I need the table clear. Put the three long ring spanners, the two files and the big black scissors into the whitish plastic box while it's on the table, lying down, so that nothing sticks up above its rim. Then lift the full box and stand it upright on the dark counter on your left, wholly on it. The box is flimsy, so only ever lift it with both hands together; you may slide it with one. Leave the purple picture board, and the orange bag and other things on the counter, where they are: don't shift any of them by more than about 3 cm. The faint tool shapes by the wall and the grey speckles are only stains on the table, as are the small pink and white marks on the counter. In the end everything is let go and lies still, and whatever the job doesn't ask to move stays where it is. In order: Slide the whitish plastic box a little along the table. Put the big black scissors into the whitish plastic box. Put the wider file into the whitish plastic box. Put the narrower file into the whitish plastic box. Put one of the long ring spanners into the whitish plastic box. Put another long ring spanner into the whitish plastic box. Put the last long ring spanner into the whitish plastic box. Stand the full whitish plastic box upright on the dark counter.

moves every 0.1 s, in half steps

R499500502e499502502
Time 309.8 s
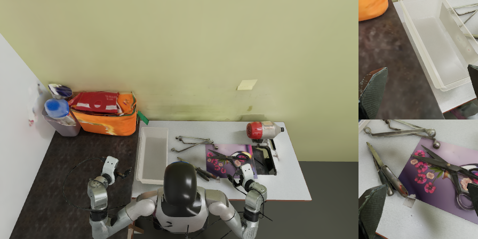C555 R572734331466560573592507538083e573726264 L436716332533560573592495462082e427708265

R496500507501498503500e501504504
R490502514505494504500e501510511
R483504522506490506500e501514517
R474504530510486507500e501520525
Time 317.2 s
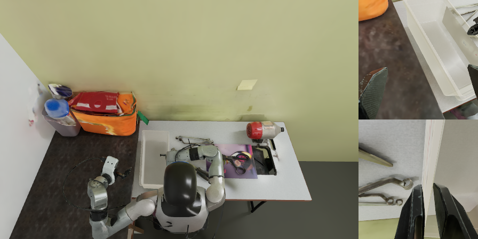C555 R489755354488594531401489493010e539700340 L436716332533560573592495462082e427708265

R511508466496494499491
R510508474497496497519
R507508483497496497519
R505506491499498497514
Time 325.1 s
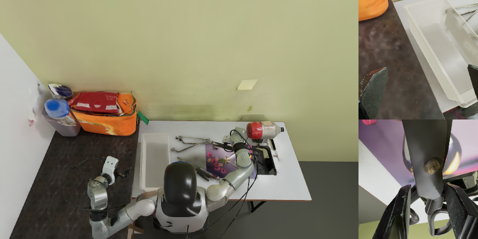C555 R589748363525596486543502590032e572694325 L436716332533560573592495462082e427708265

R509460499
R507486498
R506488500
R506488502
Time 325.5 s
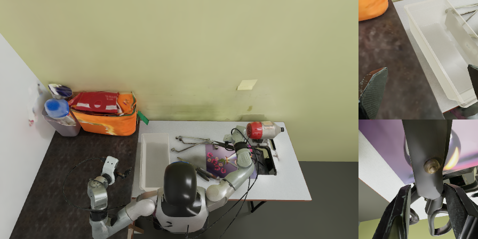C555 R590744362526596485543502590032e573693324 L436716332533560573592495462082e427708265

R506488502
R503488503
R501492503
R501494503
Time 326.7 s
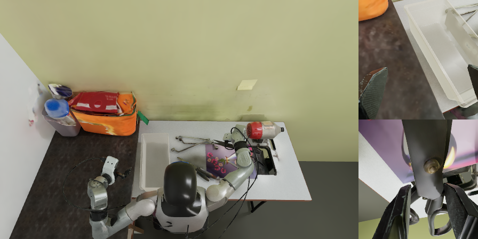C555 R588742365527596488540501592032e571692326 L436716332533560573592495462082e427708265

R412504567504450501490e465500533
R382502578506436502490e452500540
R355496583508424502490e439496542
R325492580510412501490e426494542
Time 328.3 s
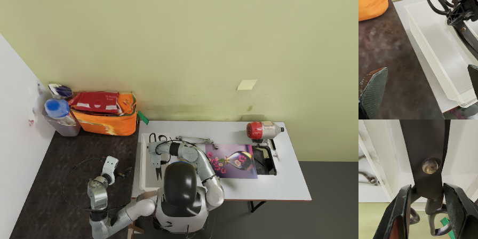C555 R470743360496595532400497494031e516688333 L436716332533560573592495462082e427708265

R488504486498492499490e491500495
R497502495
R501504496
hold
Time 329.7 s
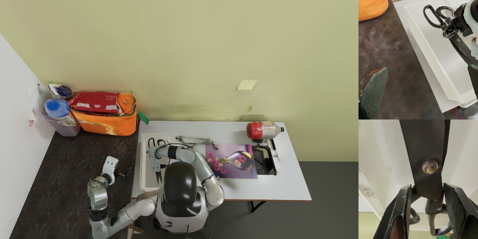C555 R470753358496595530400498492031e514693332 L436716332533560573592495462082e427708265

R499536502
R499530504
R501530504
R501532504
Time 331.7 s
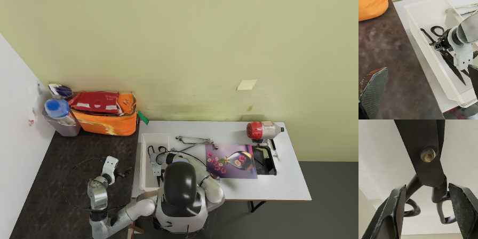C555 R469773359494595531400496495043e510709328 L436716332533560573592495462082e427708265

R499510489
R500508492
R502466494
R501424498
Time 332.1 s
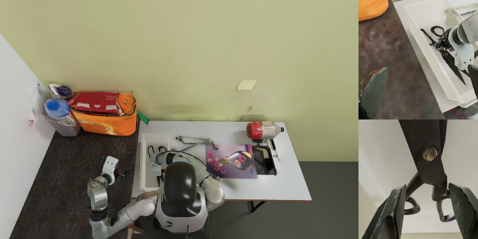C555 R470770360495594533400498493043e510706329 L436716332533560573592495462082e427708265

R504402489
R505406478493498502500
R524412478493498502493
R536416480493498502493
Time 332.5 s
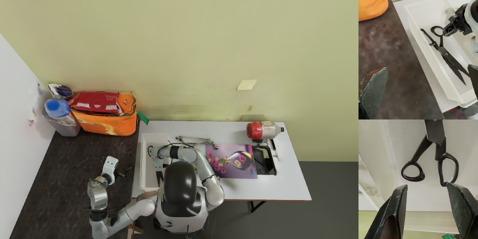C555 R474752361496594533400498493038e518692334 L436716332533560573592495462082e427708265

R555424479493498502488
R562428477493496502492
R538456478493496502500
R509482478495496503500
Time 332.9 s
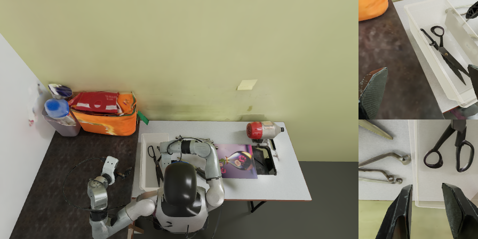C555 R485742360497595532400499494029e529682336 L436716332533560573592495462082e427708265

R491498482
R492494491
R493492496
R493492496
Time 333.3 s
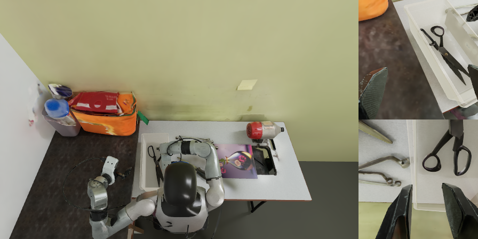C555 R484742359496595531400499493029e529682336 L436716332533560573592495462082e427708265

R494494498
R496496499
hold
hold
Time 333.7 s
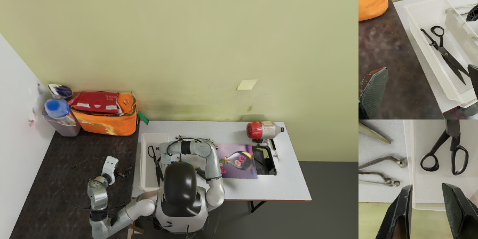C555 R484741358495595531400497493029e529682336 L436716332533560573592495462082e427708265

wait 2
R499500502e502500501
R502500507501496503500e506502502
R502500513505494506500e513502504
R504502520508488509500e521506507
R507504523512484508500e527508506
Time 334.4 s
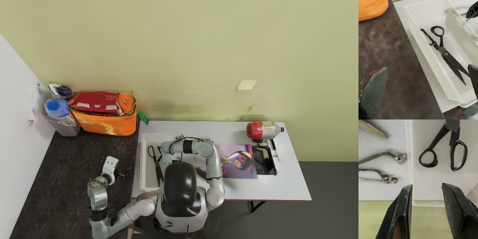C555 R484741361490594533401493490029e532682336 L436716332533560573592495462082e427708265

R511504524514480510500e536510507
R513506525515476511500e540512506
R516508524515472511500e546514506
R519508520518468510500e549514503
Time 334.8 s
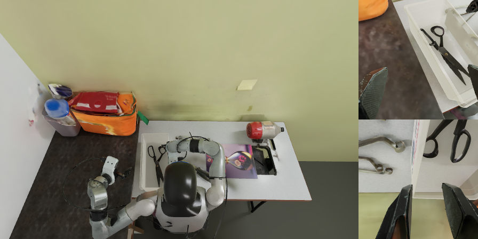C555 R488742366479590539403487478029e539684337 L436716332533560573592495462082e427708265

R524510516518464510500e554514500
R529512509519462508500e557516497
R533518502517460505500e559518493
R538522493514458502500e558518489
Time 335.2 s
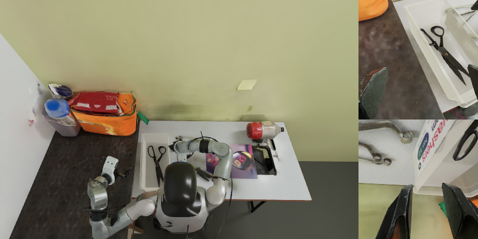C555 R495744369466584542410485459029e550687337 L436716332533560573592495462082e427708265

R543524484513456500500e559518485
R549530476511456497500e558518480
R554534467508456494500e558516476
R559536460507458490500e554514473
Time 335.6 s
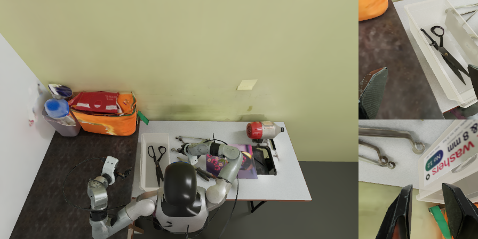C555 R503748367458582539420487442029e560689333 L436716332533560573592495462082e427708265

R565542453502458486500e551514470
R567544447501460484500e548512467
R572542445500462481500e545510464
R573542441496466480500e541508462
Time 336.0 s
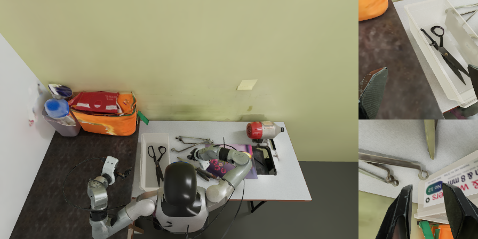C555 R519755359459586530434494425029e570691326 L436716332533560573592495462082e427708265

R573540439494468479500e537508463
R571538440492470479500e532506464
R568534444492474479500e528504465
R563530446492476479500e522502469
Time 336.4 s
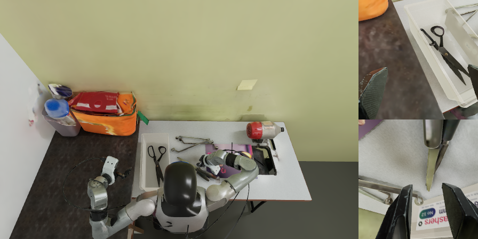C555 R531760351464591522443498418029e576692320 L436716332533560573592495462082e427708265

R557526451491480481500e520500470
R550522455491484482500e516500476
R542518459492488485500e512502481
R531514468493490489500e509500484
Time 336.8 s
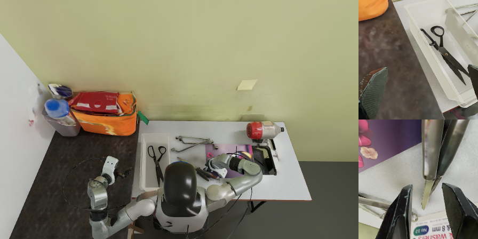C555 R541763344473595516450500414029e579691315 L436716332533560573592495462082e427708265

R518512476494492492500e505502491
R507510483495494494500e501502498
R505508485497496497500
R502506488
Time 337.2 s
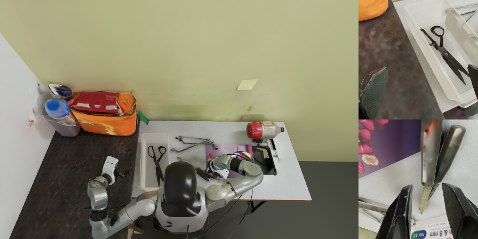C555 R543763343475596515451501413029e580691314 L436716332533560573592495462082e427708265

R501506490
R499508489
R499508489
R499506491
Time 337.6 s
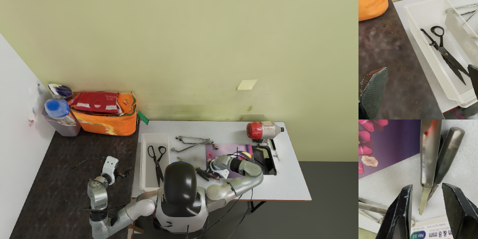C555 R543764342475596514452500412029e580691314 L436716332533560573592495462082e427708265

R500504494
R499504496
hold
hold
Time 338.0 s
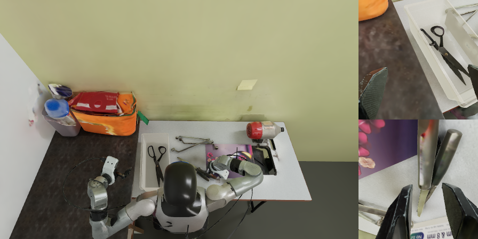C555 R543764342475596513452500412029e580692314 L436716332533560573592495462082e427708265

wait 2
R497510501
R494520505
R494526506498502499500
R496524511
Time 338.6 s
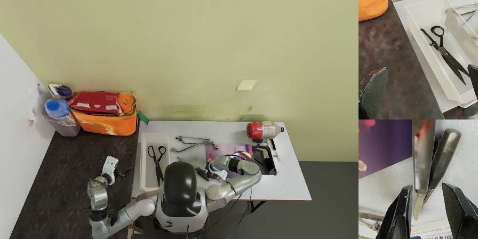C555 R541768341474596511453498412029e579694316 L436716332533560573592495462082e427708265

R499520510
R500518508
R500516506
R500516508
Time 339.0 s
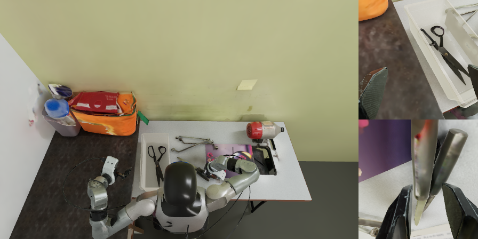C555 R540771342474596511453497412029e578696318 L436716332533560573592495462082e427708265

R500514508e492498512
R502510507e492492512
R504508508
R505508506
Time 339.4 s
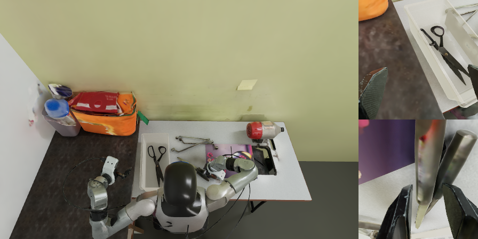C555 R540773343475596512453499412029e577696320 L436716332533560573592495462082e427708265

R504504508
R503504509
R503506509
R503506509
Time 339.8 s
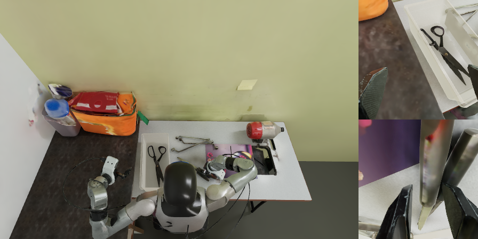C555 R540774344474596512452498412029e576696321 L436716332533560573592495462082e427708265

R505506510e491492510
R505504510e491488510
R504506508
R504510501
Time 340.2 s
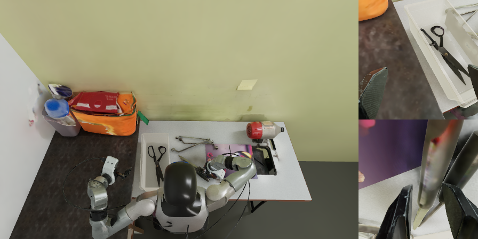C555 R540775345474596512453498412029e575696322 L436716332533560573592495462082e427708265

R501508504
R501510504
R501510504
R501510504e490496512
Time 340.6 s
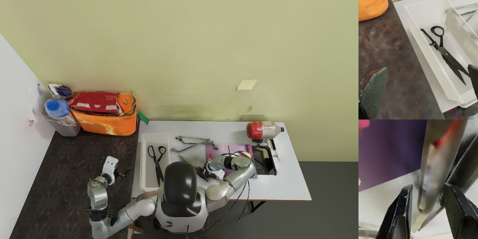C555 R540777345474596512453498412029e574697323 L436716332533560573592495462082e427708265

R501504504e490490512
R503502505500502500471
R506502502500504500471
R505500504500502500479
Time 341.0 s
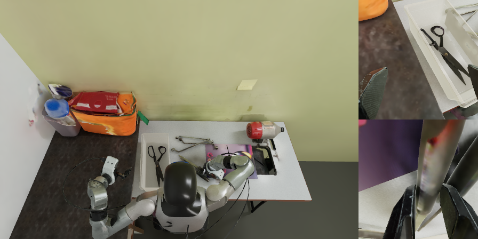C555 R539777345474596511453498412022e573696324 L436716332533560573592495462082e427708265

R505500504501502498479
R505500504501502498479
R505500504
R505500504
R505500504
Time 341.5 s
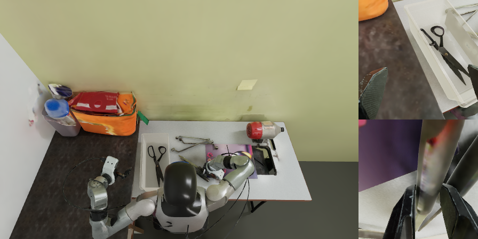C555 R539777345474596511453498412022e573696324 L436716332533560573592495462082e427708265

R503500503
hold
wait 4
R500486500
R500472500
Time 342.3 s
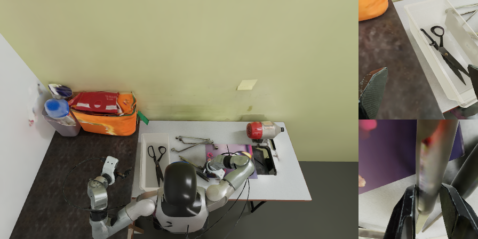C555 R541776346476596513452500412021e573694324 L436716332533560573592495462082e427708265

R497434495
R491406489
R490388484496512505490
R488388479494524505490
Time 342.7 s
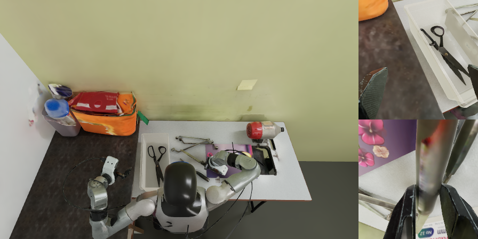C555 R542759347477596517447502415021e575685318 L436716332533560573592495462082e427708265

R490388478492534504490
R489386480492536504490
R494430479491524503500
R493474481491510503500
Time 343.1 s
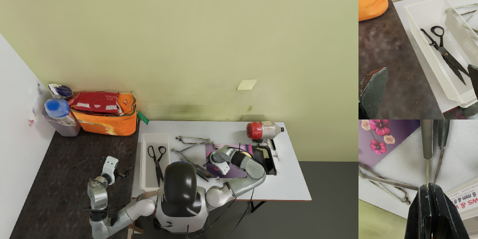C555 R541742345480596519433501426000e576678311 L436716332533560573592495462082e427708265

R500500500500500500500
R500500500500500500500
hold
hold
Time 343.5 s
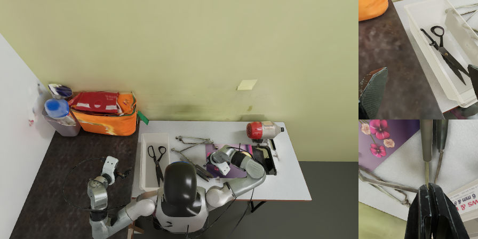C555 R542742345481596519432501426000e576678311 L436716332533560573592495462082e427708265

hold
R496498501
R493510502499498502514
R491522501499498502508
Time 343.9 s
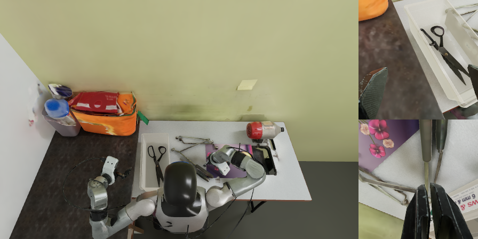C555 R541743345480596518432499426006e576678311 L436716332533560573592495462082e427708265

R490530505501496503500
R492530506
R492530506502494501507
R492532506503496499507
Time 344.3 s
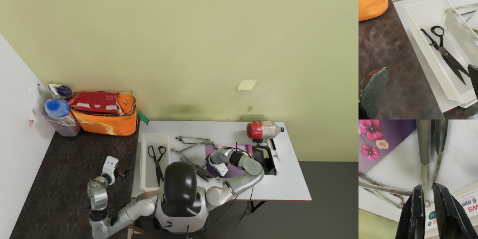C555 R540748345478596517433499425009e576680314 L436716332533560573592495462082e427708265

R492532506503496499500
R492530506502496501500
R492528506502496501507
R493530508502496501507
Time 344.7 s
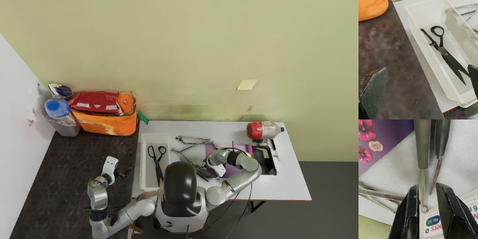C555 R538754346478596516436498423018e575682318 L436716332533560573592495462082e427708265

R493532508
R494530506502496501500
R494528506502496501508
R494530506502496501508
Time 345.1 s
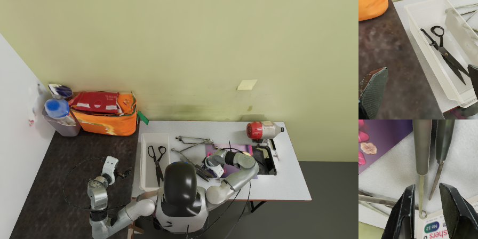C555 R536760346477596516437498422025e573685321 L436716332533560573592495462082e427708265

R493532508
R494530506502496501500
R494526506504496501507
R494526506503496499507
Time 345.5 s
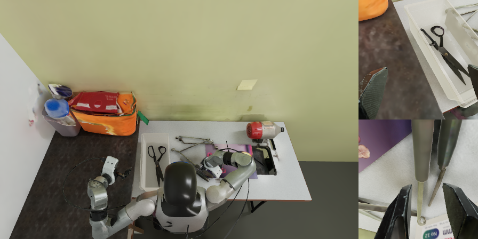C555 R535765347476596516439498421032e572688324 L436716332533560573592495462082e427708265

R494526506
R496524507502496501500
R498520506
R497512503
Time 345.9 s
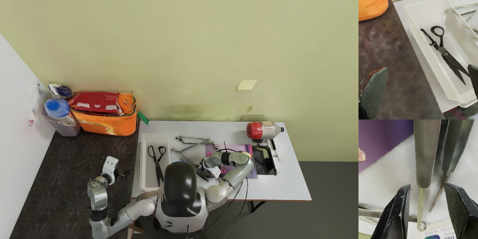C555 R534769348477596516440499420034e571691326 L436716332533560573592495462082e427708265

R496512501
R497514501
R497516501
R497514503
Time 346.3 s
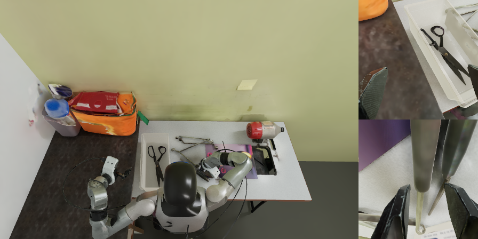C555 R533771348476596516440498420034e570693327 L436716332533560573592495462082e427708265

R497512503
R499510502
R499510502
R497510501
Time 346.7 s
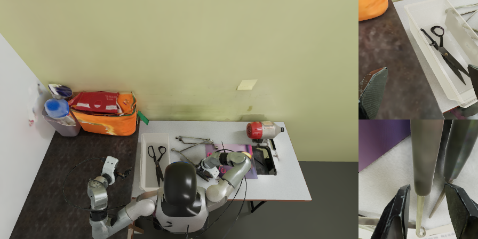C555 R533773348476596516440498420034e570694328 L436716332533560573592495462082e427708265

R497512501
R499510502
R499508502
R499508502
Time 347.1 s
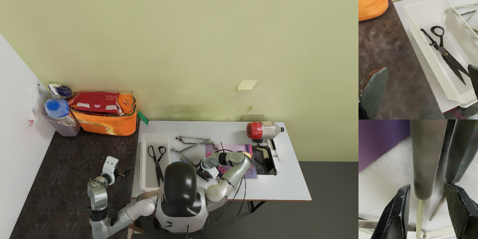C555 R533775349476596516440498420034e569695328 L436716332533560573592495462082e427708265

R498510499
R498510499
R497510501
R499510502
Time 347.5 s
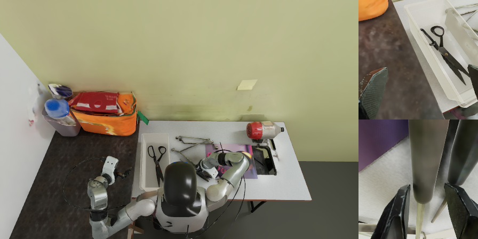C555 R532777349476596516440498420034e568697329 L436716332533560573592495462082e427708265

R500506500501498498466
R501504498500498500466
R501502498500498500480
R499502497500498500480
R501502498500498500480
hold
